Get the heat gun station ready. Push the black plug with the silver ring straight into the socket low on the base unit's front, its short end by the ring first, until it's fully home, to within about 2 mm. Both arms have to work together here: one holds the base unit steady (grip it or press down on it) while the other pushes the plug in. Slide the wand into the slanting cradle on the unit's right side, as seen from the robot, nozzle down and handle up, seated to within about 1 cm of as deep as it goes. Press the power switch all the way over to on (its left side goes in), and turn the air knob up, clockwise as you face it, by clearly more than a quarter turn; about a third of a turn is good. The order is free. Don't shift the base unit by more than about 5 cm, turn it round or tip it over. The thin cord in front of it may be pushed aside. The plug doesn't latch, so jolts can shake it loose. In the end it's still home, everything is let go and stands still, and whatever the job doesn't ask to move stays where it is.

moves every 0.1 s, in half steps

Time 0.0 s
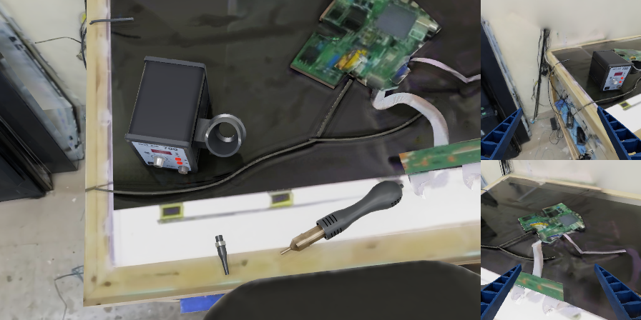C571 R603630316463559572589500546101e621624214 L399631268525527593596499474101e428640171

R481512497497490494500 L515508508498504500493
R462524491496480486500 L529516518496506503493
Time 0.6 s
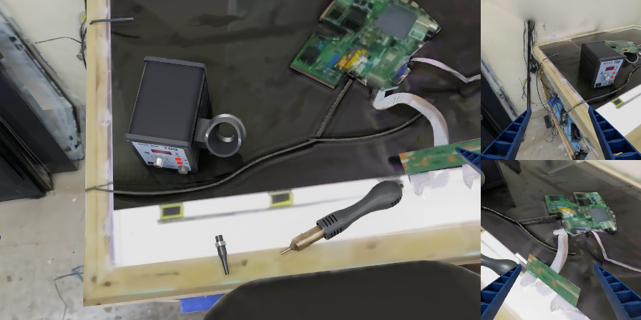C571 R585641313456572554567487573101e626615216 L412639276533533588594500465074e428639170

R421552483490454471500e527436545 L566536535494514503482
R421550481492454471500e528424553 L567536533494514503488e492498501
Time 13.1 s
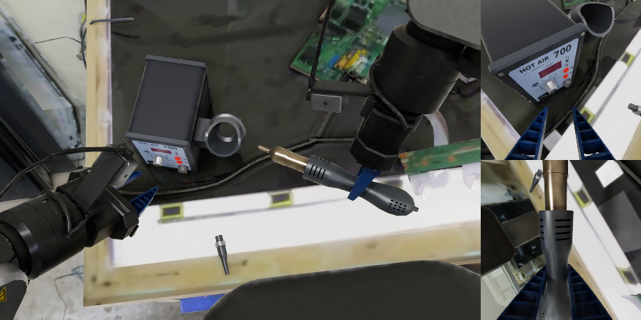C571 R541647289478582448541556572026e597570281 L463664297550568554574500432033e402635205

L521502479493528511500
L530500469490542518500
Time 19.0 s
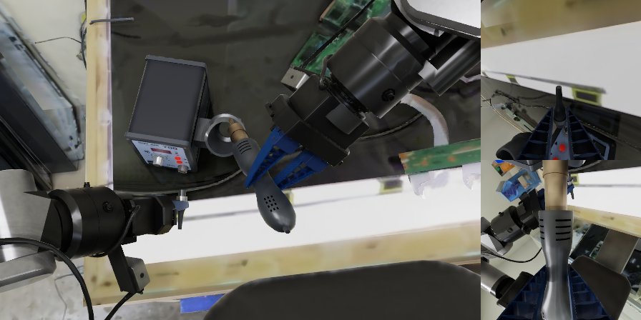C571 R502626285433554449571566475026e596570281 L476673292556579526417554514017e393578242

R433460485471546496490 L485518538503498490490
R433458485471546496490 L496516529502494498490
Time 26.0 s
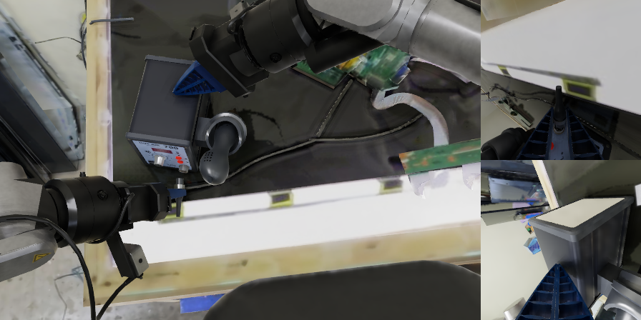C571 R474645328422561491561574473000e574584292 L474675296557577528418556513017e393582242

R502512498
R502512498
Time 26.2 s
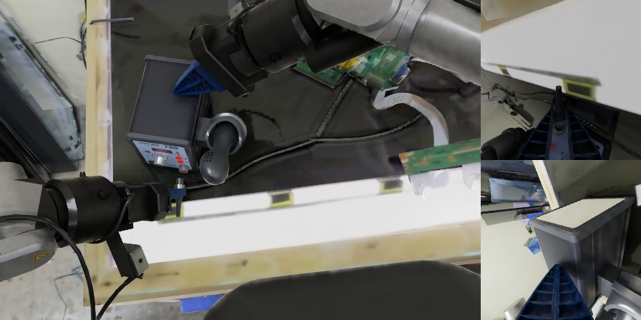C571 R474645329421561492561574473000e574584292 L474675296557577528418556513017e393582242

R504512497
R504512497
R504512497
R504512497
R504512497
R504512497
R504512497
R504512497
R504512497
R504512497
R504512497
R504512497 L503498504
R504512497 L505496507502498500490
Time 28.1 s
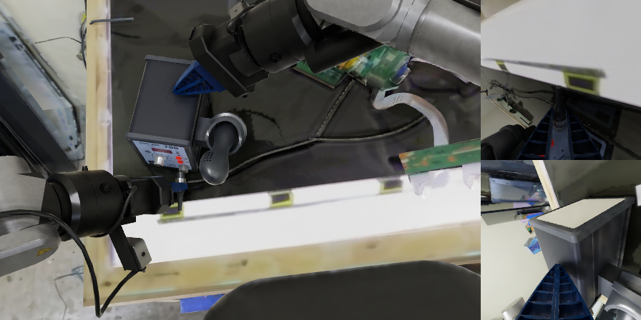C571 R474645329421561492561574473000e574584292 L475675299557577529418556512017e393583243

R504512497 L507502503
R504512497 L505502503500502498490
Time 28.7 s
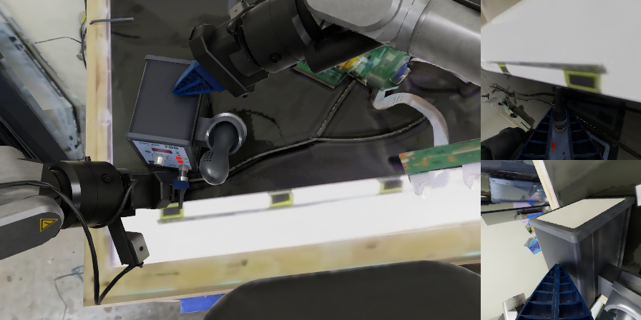C571 R474645329421561492561574473000e574584292 L476675300558579522418556514017e395583246

R504512497 L501498506484510502490e506518513
R504512497 L501496506484510502490
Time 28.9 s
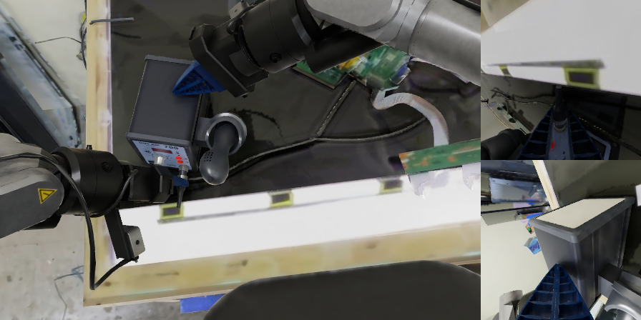C571 R474645329421561492561574473000e574584292 L475675300558580515418556513017e395584247

R504512497 L501498506486508502490
R504512497 L501498508490506501490
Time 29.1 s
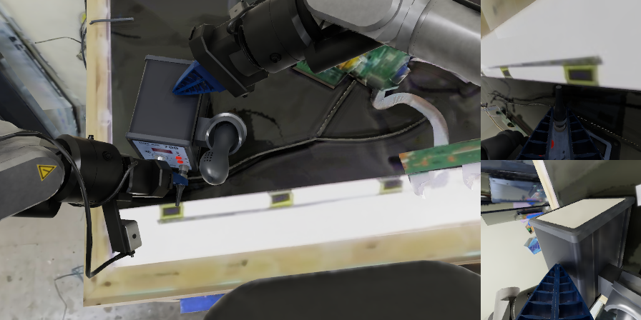C571 R474645329421561492561574473000e574584292 L475675301557581510418556513017e396585249

R504512497 L503498508494504501490
R504512497 L503498506496504501490
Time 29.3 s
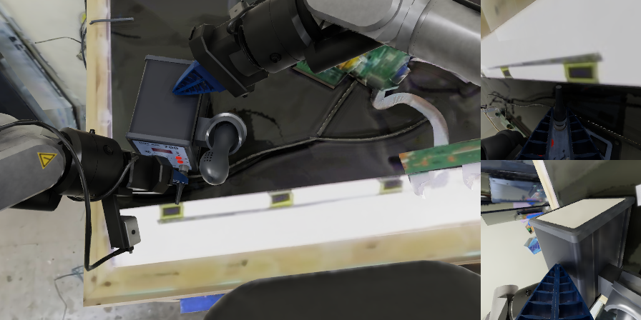C571 R474645329421561492561574473000e574584292 L475675301557582507418556513017e397586250

R504512497 L501498506496504501490
R504512497 L503498506
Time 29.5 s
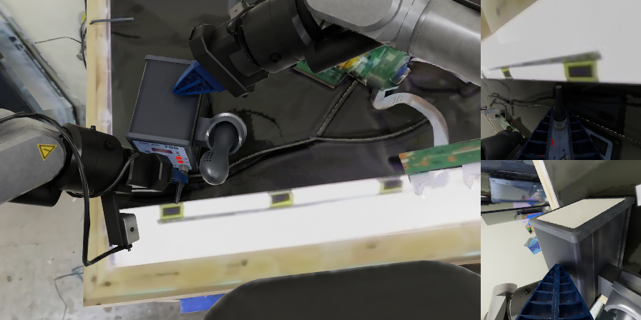C571 R474645329421561492561574473000e574584292 L475675301557582505418556513017e398586251

R504512497 L503500504
R504512497
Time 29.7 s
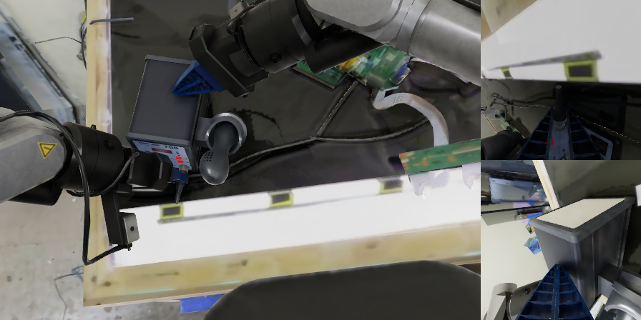C571 R474645329421561492561574473000e574584292 L475675301557582505418556513017e398586251

R504512497
R504512497
R504512497
R504512497
R504512497
R504512497
R504512497
R504512497
R504512497
R504512497
R504512497 L500498502500500500519
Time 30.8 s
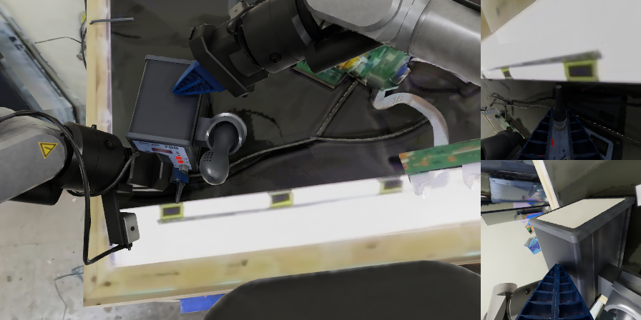C571 R474645329421561492561574473000e574584292 L475675302557582505418556513018e398586251

R504512497 L500498502500500500519
R504512497 L500500502500500500514
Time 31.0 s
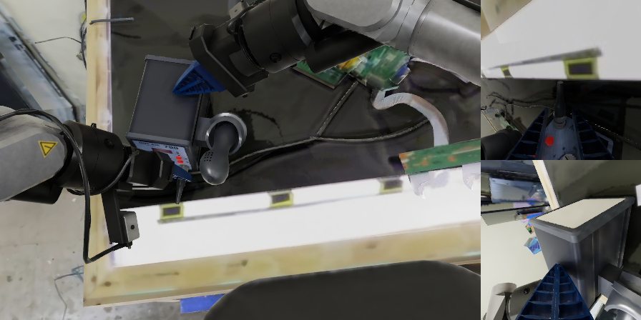C571 R474645329421561492561574473000e574584292 L475674302557582505418556513033e398586251

R504512497
R504512497
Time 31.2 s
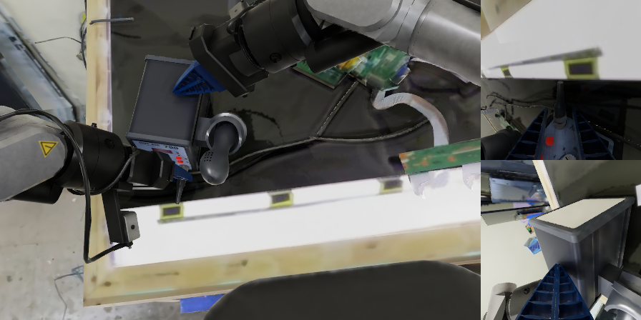C571 R474645329421561492561574473000e574584292 L475674302557582505418556513033e398586252

R504512497
R504512497
R504506497 L486480488500500500510
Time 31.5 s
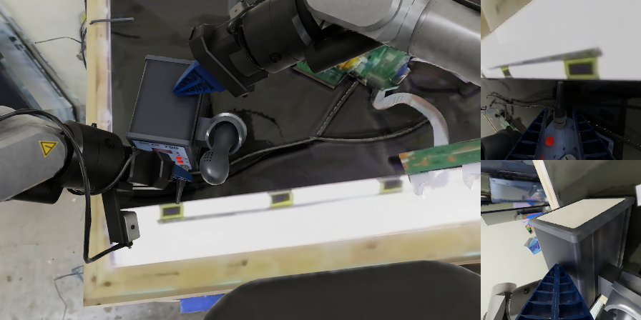C571 R474645329421561492561574473000e574584292 L475674301557582505418556513035e397586251

R504502497 L471460480500500500510
R506486497500498498514 L458448474500498500533
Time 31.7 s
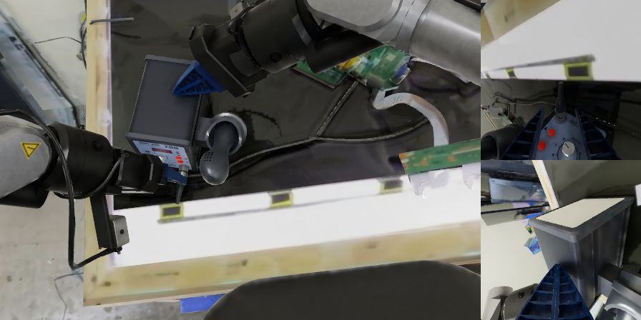C571 R474645328422562491561574472002e574583292 L472670299557582505418556513048e395583247

R508470497500498500509 L457446468500500500528
R512442502500500500531 L473468480502500500515
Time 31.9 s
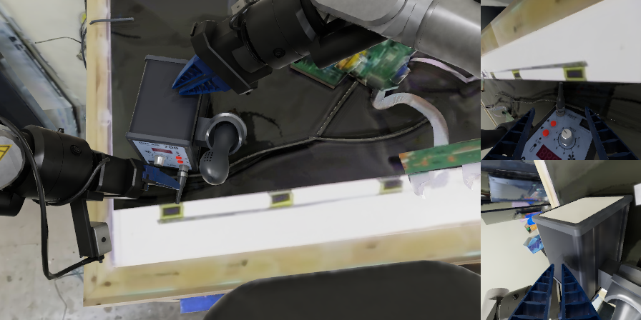C571 R475641328422562491562574472015e575581291 L468665296557582505418556513069e393580242

R516424502500500500525 L492490497
R513430504502500502530
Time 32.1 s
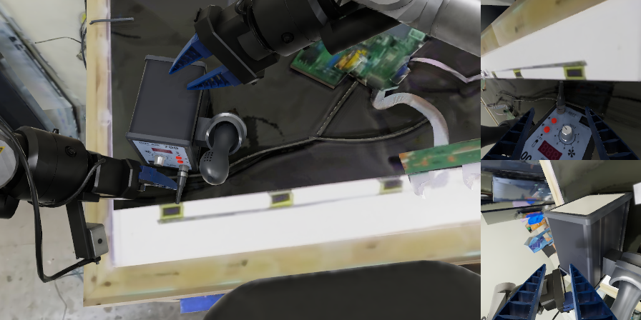C571 R477634329422562491562574473037e577577290 L467664296558582505419557513069e392579241

R510444503502500502518
R504470499500500500509
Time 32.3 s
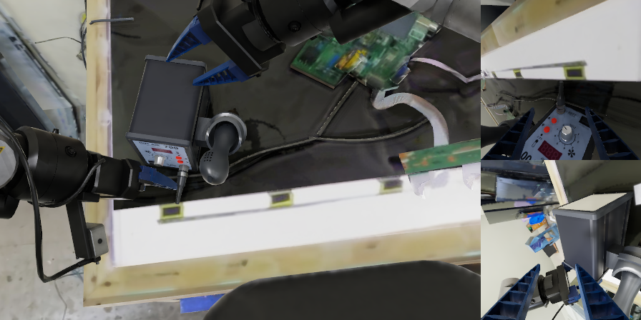C571 R478630329422562491562574473050e578575290 L467664296558582505419557513069e392579241

R500486500
R498498498
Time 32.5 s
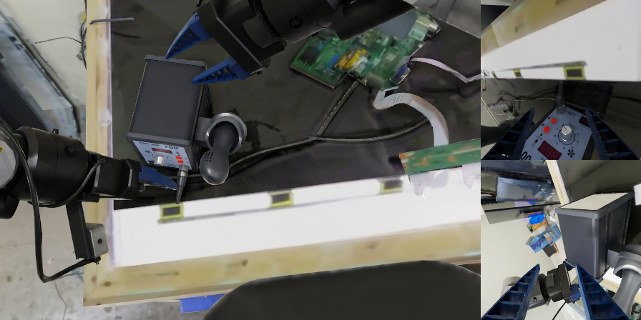C571 R478629329422562491562574473050e578574290 L467664296558582505419557513069e392579241

hold
hold
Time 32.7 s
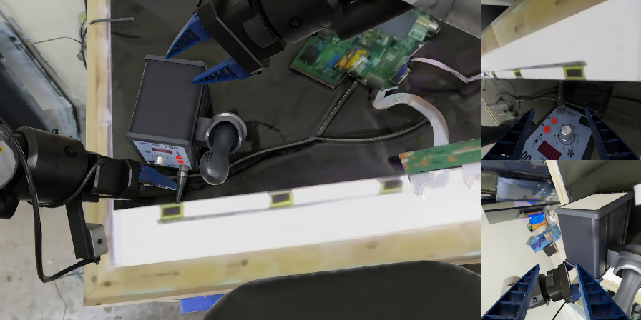C571 R478629329422562491562574473050e578574290 L467664296558582506419557513069e392579241

hold
hold
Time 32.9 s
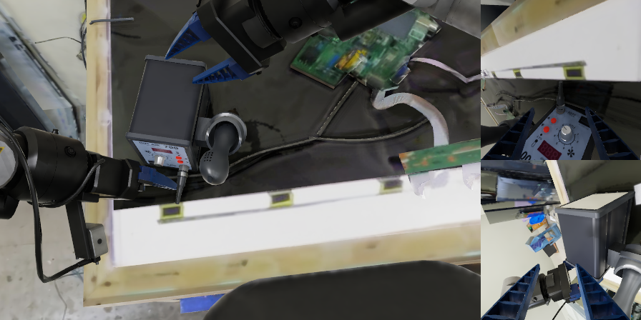C571 R478629329422562491562574473050e578574290 L467664296558582506419557513069e392579241

hold
hold
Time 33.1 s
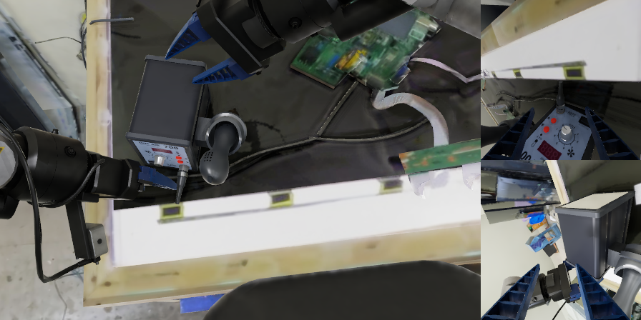C571 R478629329422562491562574473050e577574290 L467664296558582506419557513069e392579241

hold
hold
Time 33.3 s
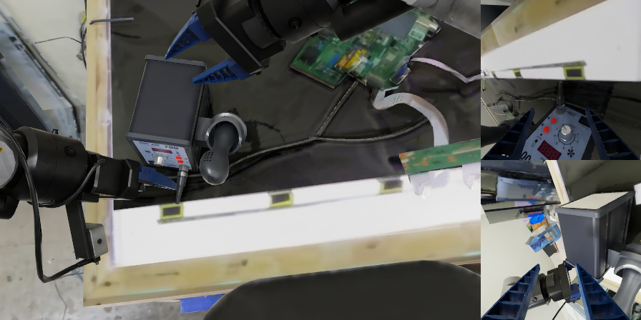C571 R478629329422562491562574473050e577574290 L467664296558582506419557513069e392579241

hold
hold
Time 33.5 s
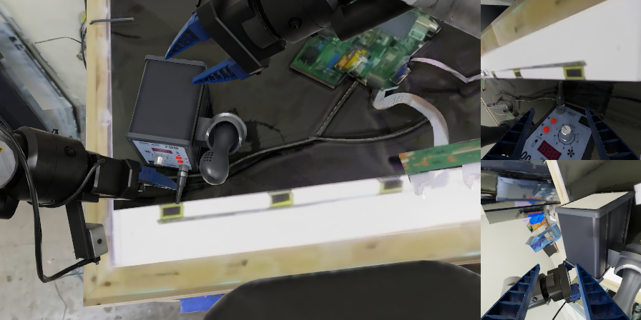C571 R478629329422562491562574473050e577574290 L467664296558582506419557513069e392579241

hold
hold
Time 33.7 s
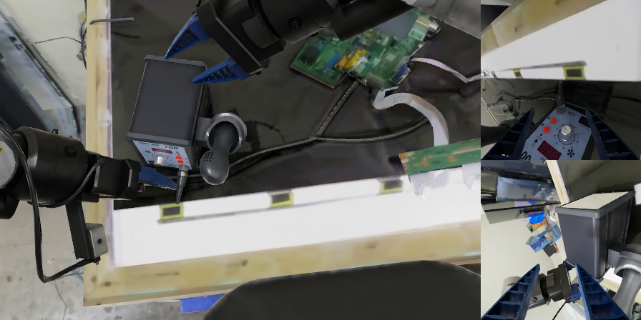C571 R478629329422562491562574473050e577574290 L467664296558582506419557513069e392579241

done
